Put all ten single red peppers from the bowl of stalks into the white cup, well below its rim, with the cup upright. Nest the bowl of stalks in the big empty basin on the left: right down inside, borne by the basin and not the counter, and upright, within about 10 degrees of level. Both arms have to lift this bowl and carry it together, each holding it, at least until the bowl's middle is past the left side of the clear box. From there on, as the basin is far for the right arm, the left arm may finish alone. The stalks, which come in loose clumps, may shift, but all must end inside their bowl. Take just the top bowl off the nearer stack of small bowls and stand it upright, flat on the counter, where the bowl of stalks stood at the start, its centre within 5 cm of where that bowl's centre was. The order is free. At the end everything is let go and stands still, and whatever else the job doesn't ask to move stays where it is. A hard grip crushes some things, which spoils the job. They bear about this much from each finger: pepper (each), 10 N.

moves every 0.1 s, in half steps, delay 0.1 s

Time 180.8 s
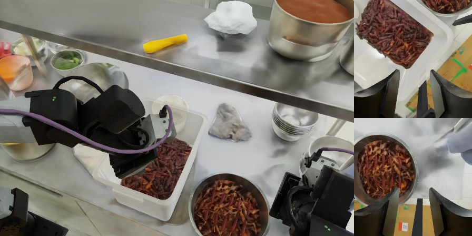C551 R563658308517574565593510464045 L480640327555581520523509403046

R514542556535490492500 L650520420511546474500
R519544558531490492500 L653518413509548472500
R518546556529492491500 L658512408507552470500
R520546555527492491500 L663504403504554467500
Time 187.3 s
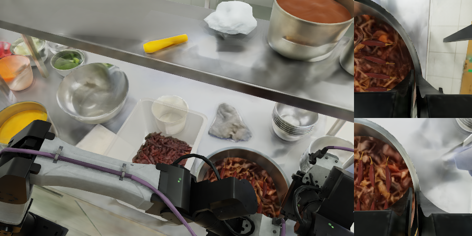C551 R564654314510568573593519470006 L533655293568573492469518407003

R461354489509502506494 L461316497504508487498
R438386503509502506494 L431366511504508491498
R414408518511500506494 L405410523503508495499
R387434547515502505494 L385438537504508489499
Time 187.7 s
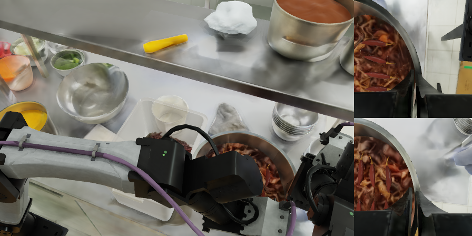C551 R556636313507570571593521470006 L526635292566575491470516406003

R377444571521504504494 L383450548507510481499
R368448581523508504494 L376460557508512478499
R370444589527512505494 L382464564512512475499
R370436593530514507494 L374470568513514481499
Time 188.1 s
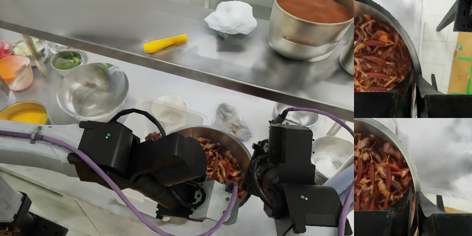C551 R535637319502573568594521474006 L505635297564576490471512405002

R370432593532516508494 L366478569516514485499
R369430595534514508494 L368480569516512485499
R365432596532512510494 L368482567516510485499
R363432598532508510494 L371484564516506487499
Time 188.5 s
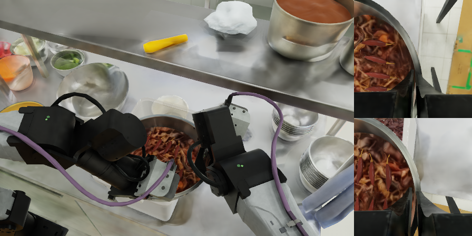C551 R512638328502574567594521475006 L482635306564576490472512405002

R362432600532506510494 L374484566516504487499
R365440594526502509494 L375488563516504487499
R369450585521500506494 L375492561516502489499
R369454583519498505494 L377496559516502489499
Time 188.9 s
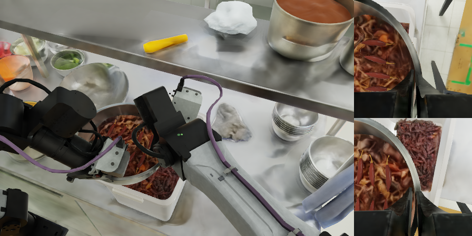C551 R489637340499573568595522478006 L461635317565576494477512403002

R368458579519496505494 L376500555517504491499
R381464570517496503494 L390492553523508490499
R395468560516498501494 L405484548525510489499
R428468541514500499494 L432498531519514492499
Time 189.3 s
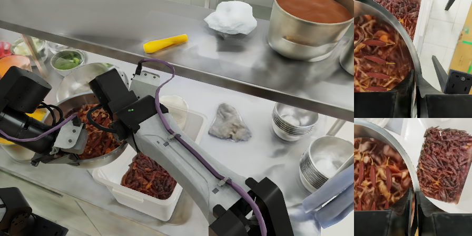C551 R467637353493571570596525484006 L441635327565576500486512402003

R450466529514502497494 L451508519515516493499
R486476511509504494494 L479500508517518493499
R507486505507506493494 L495498507517520493499
R514482501509506492494 L503496506517518493499
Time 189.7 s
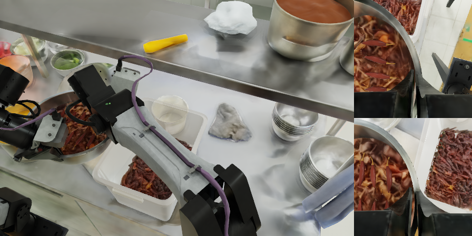C551 R458639356491572569596525486006 L432637329566575501488511401003

R513478506511504492494 L503494506519516494499
R511478506511504494494 L503492506521514494499
R509476506511502494494 L503492506519514494499
R509476506511502494494 L503494508517512495499
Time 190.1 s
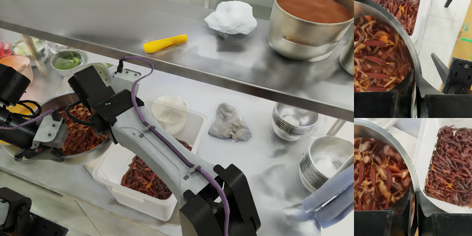C551 R458640356492572569596525485006 L432637329566575499486510401002

R509476506511504494494 L503496508517512495499
R510478508511502494494 L503496506515512495499
R510478508509502494494 L505496505513510496499
R510480508508502497494 L507494505509508496499
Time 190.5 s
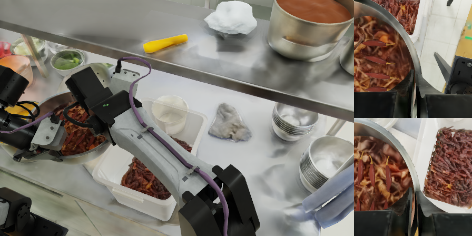C551 R458639355494571570596523485006 L431637330566575500484514402003

R505480507506500499495 L509494504507506495499
R505482507506500499495 L509494504505504495499
R505482505 L507494503505504495499
R505484505 L506494501503502495499
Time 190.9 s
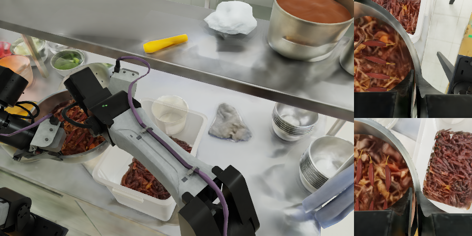C551 R458639356495570571596522485005 L431637330566575501483516403003

R503488504 L506496499
R500492502 L506496497
R500496500 L504498497
hold
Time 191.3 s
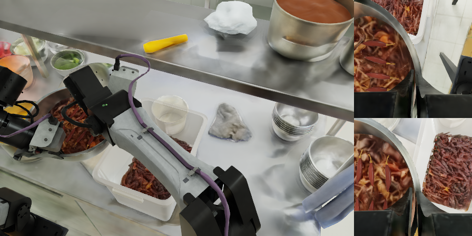C551 R459637356495569572597522485005 L432636331567574502482519403003

hold
R500498500498500502531
R500498500498500502531
R498500500499502504524
R493502497499502506500
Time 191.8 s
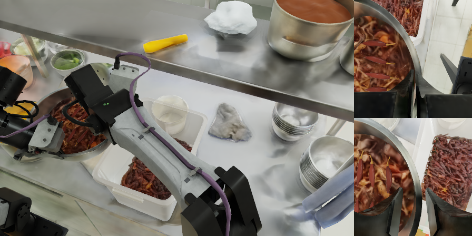C551 R460637357496569572597520487035 L432636330568573502481519404003

R491504496499502506500 L498502500
R491504496499502506500 L498504500
R491506496 L498502500
R497492505507504503500 L498502500
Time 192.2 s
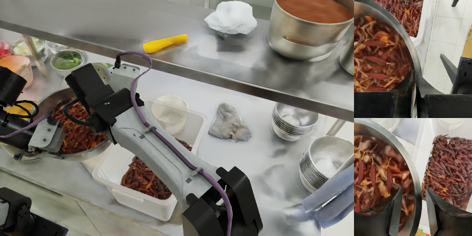C551 R460636357495569573597522486035 L432636330568573501481519404003

R505478515514504499500 L498502500
R516444534532508496500 L496502501
R530416552548514493500 L496502503
R543414547550516487500 L498502500
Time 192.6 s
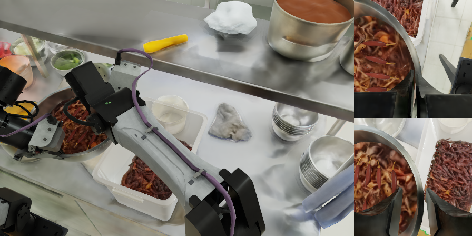C551 R460630359495562578596525487035 L432636330568573501482518403003

R552422541546516486500 L498502500
R585450507533518478500
R612474480521520472500 L498502502
R649496457513524469500 L490504512
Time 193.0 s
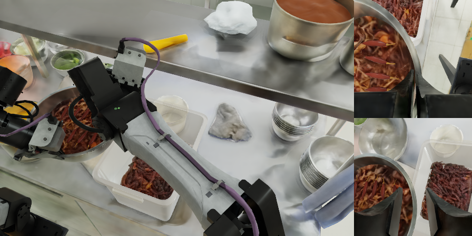C551 R467622360501549587596523487035 L432636330568573501482518403003

R665502448511526470500 L484504523502498500499
R672526449507526472490 L469504544504496497499
R668544451504524477490 L462504560505496493499
R663568456500524480493 L460506580506496489499
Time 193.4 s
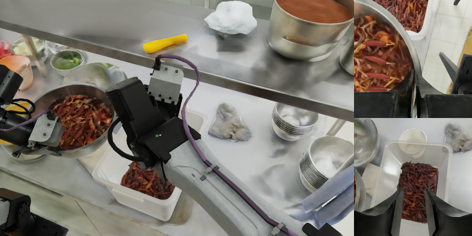C551 R492623349514546587597512477029 L428638335566575505488517402002

R657580459499522484500 L462506594512500486499
R651582460497520486500 L471510609518500485499
R645580459498516488500 L479512622526498485499
R641578468499514492500 L492520638534496486499
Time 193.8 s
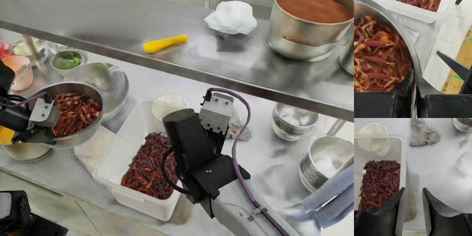C551 R519636339530548583593505464025 L420645348566575506496512401002

R638580475497512492500 L500530646534492488499
R641578495497512494500 L503538650532490488499
R640576511499510496500 L503546650528488489499
R641568537503510495500 L503546650523488490499
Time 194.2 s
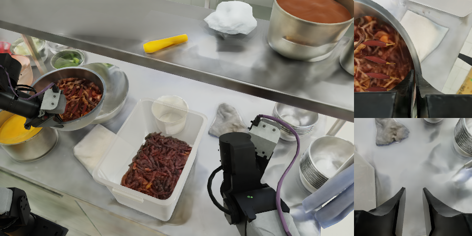C551 R546648333542550576587502451025 L418653368567573517500523403002

R637566559506510497500 L504540654523490490499
R633564584506508497500 L504524646521494490499
R631558594508510497500 L504502644525498491499
R633538608513510496500 L506480625527500493499
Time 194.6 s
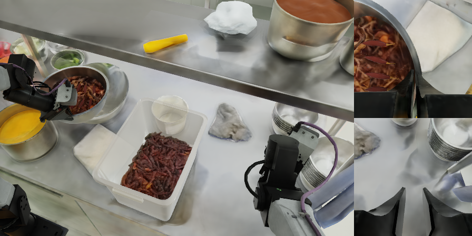C551 R571661338552553568579501439025 L416666386566572520506522403002

R636516622519512494500 L508472602527502493499
R628508621519510492500 L510472565521502492499
R616514613515508493500 L511474541515502493499
R593520599509502494500 L513474528511504492499
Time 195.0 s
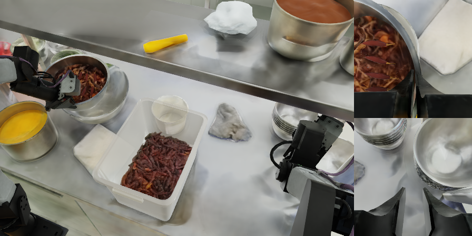C551 R592666353559549564572504431025 L415666397566571526507529404002

R579524589505498495500 L513474526511504492499
R564526574 L513474526511504492499
R553528566 L511474526511504492499
R532532541496496499500 L510476523511504494499
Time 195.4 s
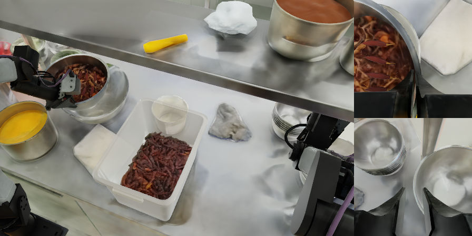C551 R605666367561544566571507430025 L416666398566570526507529405003

R516536520492496499500 L509482517509502494499
R505542503490496502500 L506490509506502497499
R504544499490496502500 L503496504
R504544501490498502500 L500498502
